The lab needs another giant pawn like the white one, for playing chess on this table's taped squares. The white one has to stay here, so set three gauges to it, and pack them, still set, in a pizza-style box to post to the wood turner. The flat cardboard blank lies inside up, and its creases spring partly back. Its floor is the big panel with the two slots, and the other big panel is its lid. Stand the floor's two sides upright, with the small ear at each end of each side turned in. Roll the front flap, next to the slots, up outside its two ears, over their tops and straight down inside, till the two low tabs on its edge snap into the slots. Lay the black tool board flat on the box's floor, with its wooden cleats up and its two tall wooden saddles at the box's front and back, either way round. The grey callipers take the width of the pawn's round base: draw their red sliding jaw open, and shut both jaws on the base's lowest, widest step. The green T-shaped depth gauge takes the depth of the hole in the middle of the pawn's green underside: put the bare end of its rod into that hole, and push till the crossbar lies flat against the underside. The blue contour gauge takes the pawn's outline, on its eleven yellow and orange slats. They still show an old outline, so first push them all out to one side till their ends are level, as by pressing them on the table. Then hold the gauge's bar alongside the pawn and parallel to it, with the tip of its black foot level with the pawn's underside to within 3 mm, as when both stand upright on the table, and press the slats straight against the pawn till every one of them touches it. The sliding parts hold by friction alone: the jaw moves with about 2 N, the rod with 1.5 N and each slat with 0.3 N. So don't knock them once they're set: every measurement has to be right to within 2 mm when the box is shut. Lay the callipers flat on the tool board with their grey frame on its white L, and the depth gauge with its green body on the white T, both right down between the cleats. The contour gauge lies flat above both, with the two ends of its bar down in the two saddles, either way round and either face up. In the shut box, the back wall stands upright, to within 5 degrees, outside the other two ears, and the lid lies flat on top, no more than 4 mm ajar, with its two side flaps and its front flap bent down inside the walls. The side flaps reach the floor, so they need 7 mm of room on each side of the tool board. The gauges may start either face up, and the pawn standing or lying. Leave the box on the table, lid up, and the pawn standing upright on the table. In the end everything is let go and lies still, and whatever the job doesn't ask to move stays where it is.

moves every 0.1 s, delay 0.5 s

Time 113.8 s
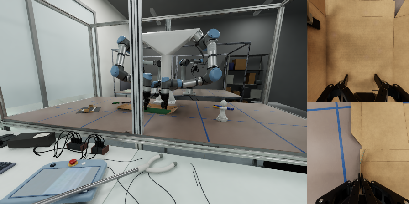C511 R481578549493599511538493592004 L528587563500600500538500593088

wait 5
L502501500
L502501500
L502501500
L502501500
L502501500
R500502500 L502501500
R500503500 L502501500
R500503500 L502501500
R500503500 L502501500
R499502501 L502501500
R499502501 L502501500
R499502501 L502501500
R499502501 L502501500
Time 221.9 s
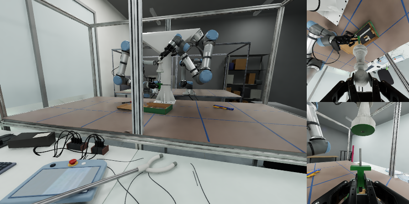C511 R517528594551501414414494449021 L516460594439574471543500410048

hold
hold
hold
R498490501
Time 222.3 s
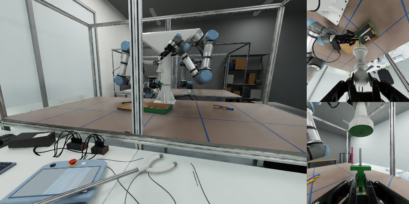C511 R518527594550499414414500450021 L516460594439574471543500410048

R497480501
R496471502
R495466502
R496472502
R497480501
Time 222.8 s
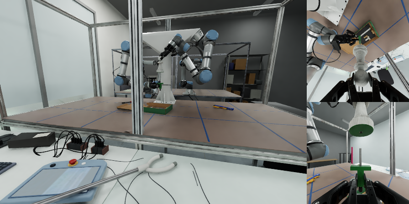C511 R518527594550500414414500450020 L516460594439574471543500410048

R498488501
R499494501
R499497501
hold
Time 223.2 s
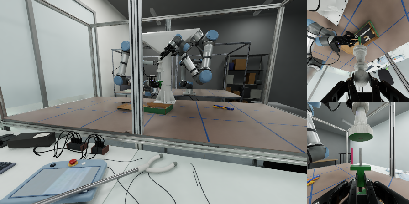C511 R518521594550500414414500450020 L516460594439574471543500410048

hold
hold
hold
hold
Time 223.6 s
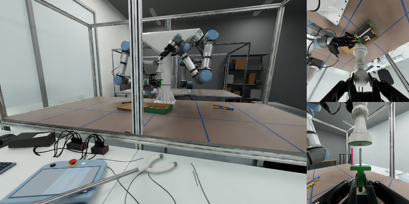C511 R517517594550500414414500450020 L516460594439574471543500410048

R501499499
R501497499500500501490
R501493499
R501490499
R501487499
R500486499
R500483499
R500481499
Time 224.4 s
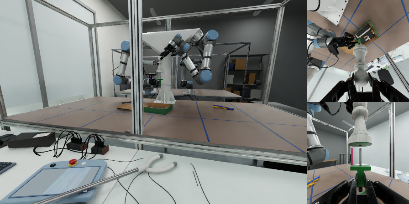C511 R517517594550500414414500450021 L516460594439574471543500410048

R500479499
R500478499
R500477499
R500477499
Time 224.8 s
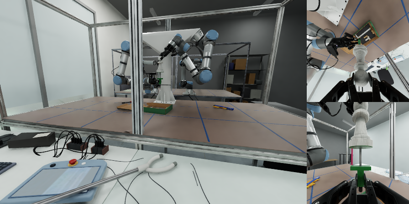C511 R518514594550500414414499450021 L516460594439574471543500410048

R500476499
R500476499
R500481499
R500485499
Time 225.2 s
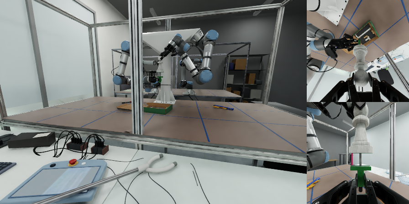C511 R518510594550500414414499450021 L516460594439574471543500410048

R499490499
R499494499
R499496499
R499498499
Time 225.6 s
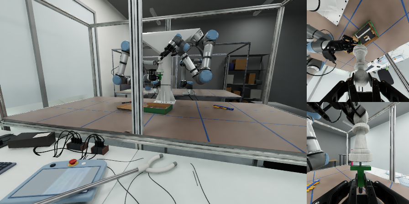C511 R518504594550500414414499450021 L516460594439574471543500410048

hold
hold
hold
hold
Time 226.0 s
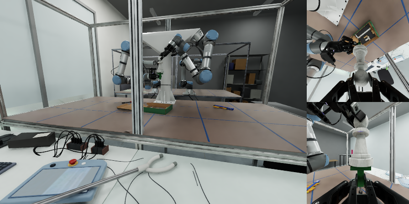C511 R518502594550500414414499450021 L516460594439574471543500410048

R500499500
R500498500
R501497500
R501497500
R500497500
R500496500
R500496500
R500496500
R500496500
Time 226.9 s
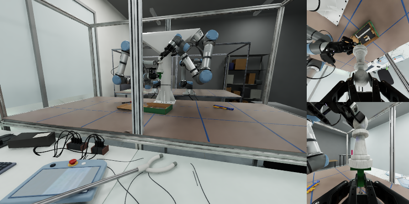C511 R517501594550500414414499450020 L516460594439574471543500410048

R500500500
hold
hold
hold
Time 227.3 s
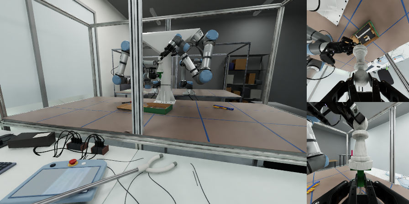C511 R518500594550500414414499450020 L516460594439574471543500410048

R500506500
R500512500
R500518500
R501522500
R501524500
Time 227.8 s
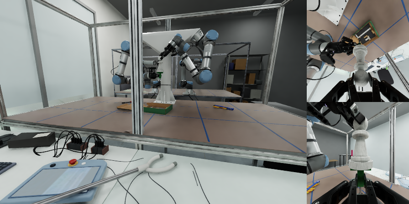C511 R517500594550500414414499450020 L515460594439574471543500410048

R501524500
R501523500
R500519500
R500518500
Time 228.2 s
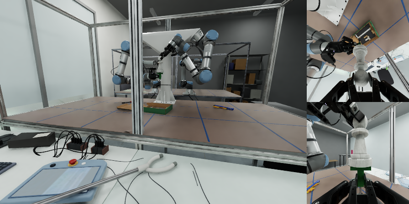C511 R517502594550500414414499450021 L516460594439574471543500410048

R500517500
R501516500
R501515500
R501514500
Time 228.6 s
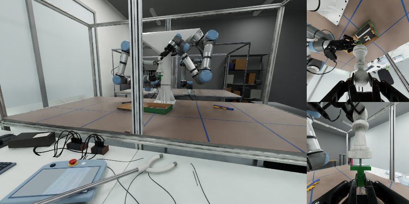C511 R517508594550500414414499450021 L516460594439574471543500410048

R501513500
R501512500
R501511501
R501510501
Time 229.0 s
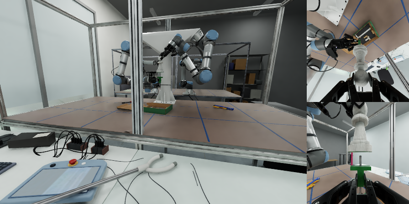C511 R517512594550500414414499450021 L516460594439574471543500410048

R500509501
R501508501
R501507501
R501507500
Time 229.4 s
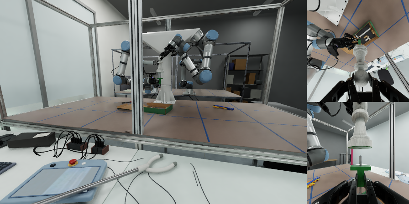C511 R517515594550500414414499450021 L516460594439574471543500410048

R501506501
R501506501
R501505501
R501505501
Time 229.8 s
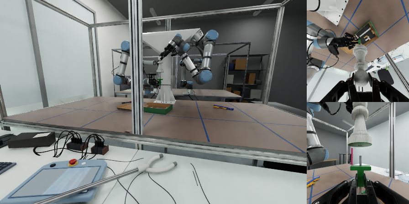C511 R517517594550500414414499450021 L516460594439574471543500410048

R501505501
R501505501
R501505501
R501505501
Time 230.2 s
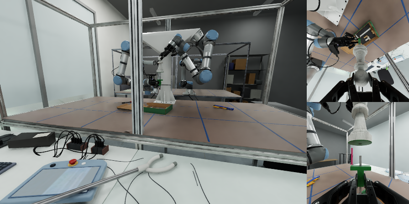C511 R517518594550500414414499450021 L516460594439574471543500410048

R501505500
R502505500
R502504500
R501503501
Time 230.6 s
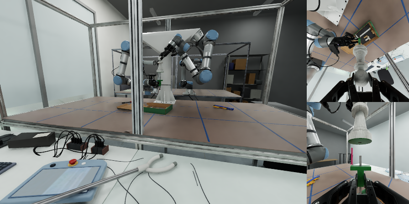C511 R517519594550500414414499450021 L516460594439574471543500410048

R501502501
hold
hold
hold
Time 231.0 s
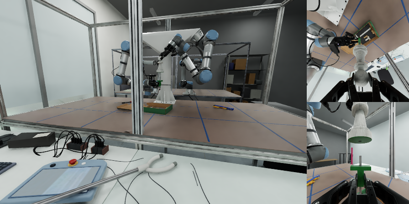C511 R517520594550500414414499450021 L516460594439574471543500410048

R475494484
R427480457
R401471445
R411473452
R436479467
R462487482
R481493491
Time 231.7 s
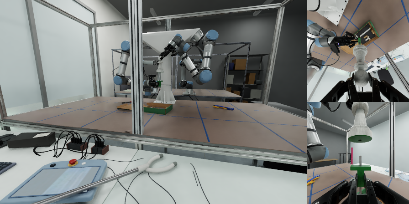C511 R516521593550500414414499450021 L516460594439574471543500410048

R490496495
R495497497
R497498499
hold
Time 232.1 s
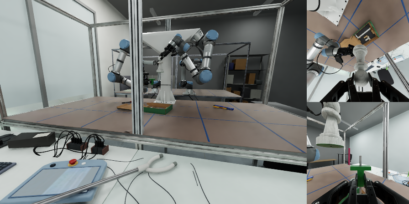C511 R496515581550500414414499450021 L516460594439574471543500410048

hold
hold
hold
hold
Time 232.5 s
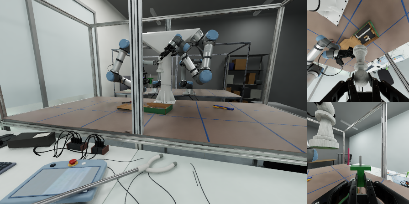C511 R493514579550500414414499450021 L516460594439574471543500410048

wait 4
R502501499
R506505496500499503490
R513510492501498507490
R521517488502497512490
R529525482503495517490
R536533477504494522490
R541542472506493526490
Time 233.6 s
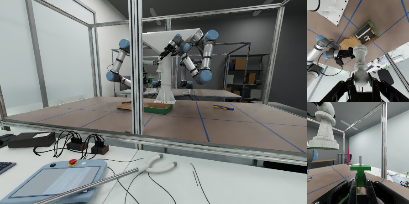C511 R493514580550500414414499450021 L516460594439574471543500410048

R543550468508492529490
R542557465510491532490
R539563462512490535490
R534568461515490536490
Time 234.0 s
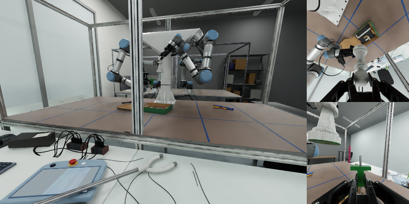C511 R498517577552505415415492447021 L516460594439574471543500410048

R528572461518490537490
R519573462521490537490
R510572464523491537490
R501569467525492536490
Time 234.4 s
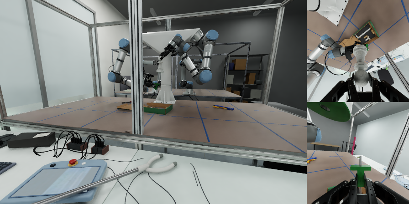C511 R508529571555523419423476441021 L516460594439574471543500410048

R492563472527493534490
R484556477529495532490
R478547482531496530490
R473538487531498527490
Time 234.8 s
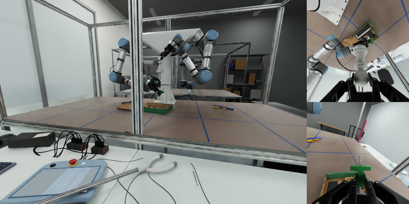C511 R517546562550549429438463431021 L516460594439574471543500410048

R470528492531500524490
R469518496531501521490
R469510500529503518490
R471502503528504516490
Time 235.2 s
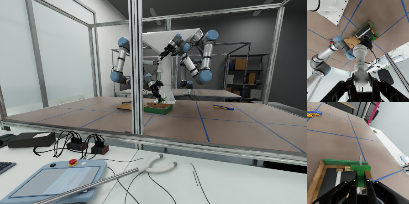C511 R517562555536576445454463419021 L516460594439574471543500410048

R473497505525505513490
R477493506522505511490
R481491506519505508490
R485491505515504506490
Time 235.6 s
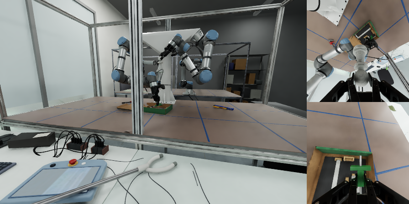C511 R510570553518593468462476411020 L516460594439574471543500410048

R489492503511503504490
R492494502507502503490
R494496500504502502490
R496497499
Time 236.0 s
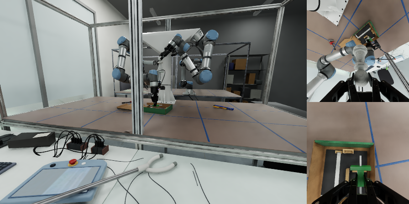C511 R504570554505599488462491408020 L516460594439574471543500410048

R497498499
R497498498
R498499499
R498499499
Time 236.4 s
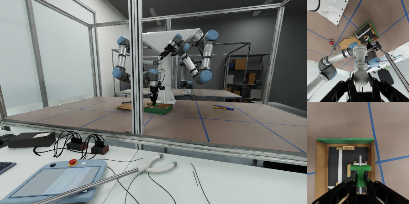C511 R502569555501600498460499409020 L516460594439574471543500410048

hold
hold
hold
hold
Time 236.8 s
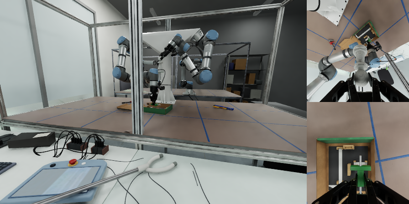C511 R501568555500600499459499409020 L516460594439574471543500410048

hold
R501505500
R501508500
R501512500500499499490
R500515501
R501515502
R500515503
R500515503
R500514503
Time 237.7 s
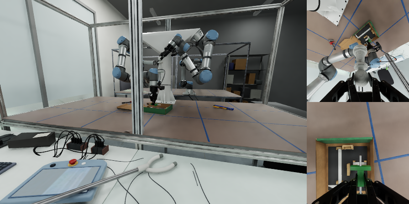C511 R501568554500600499458499409020 L516460594439574471543500410048

R500511502
R500510502
R500510502
R500509502
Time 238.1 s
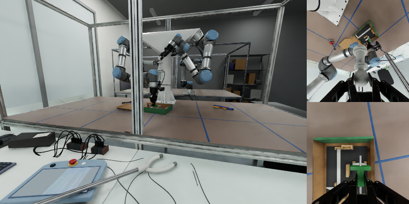C511 R501571554501600499459499409020 L516460594439574471543500410048

R500509502
R500508502
R500508502
R500507502
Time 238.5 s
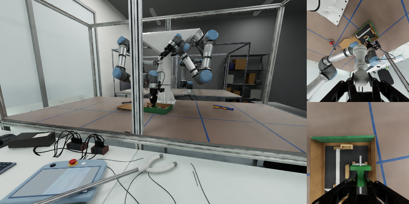C511 R501573554501600499459499409020 L516460594439574471543500410048

R501507502
R501507502
R501507502
R501507502
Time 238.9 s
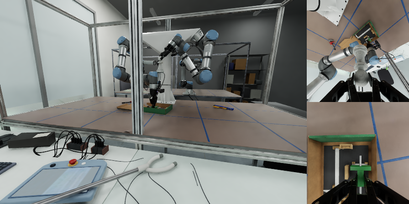C511 R501575554501600499459499409020 L516460594439574471543500410048

R501506502
R501506502
R501506501
R501506501
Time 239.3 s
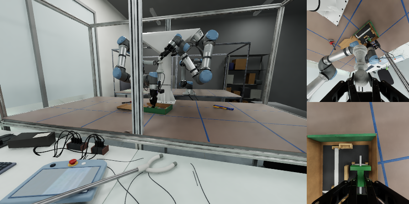C511 R501576554501600499459499409020 L516460594439574471543500410048

R501506501
R501504501
R502503502
R502502502
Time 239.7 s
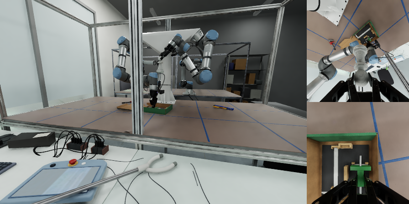C511 R501577555501600499459500409020 L516460594439574471543500410048

R502502502
R502502501
hold
hold
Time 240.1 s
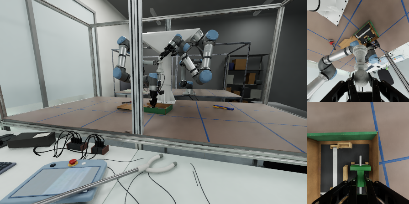C511 R501578554501600499459500409020 L516460594439574471543500410048

hold
hold
hold
hold
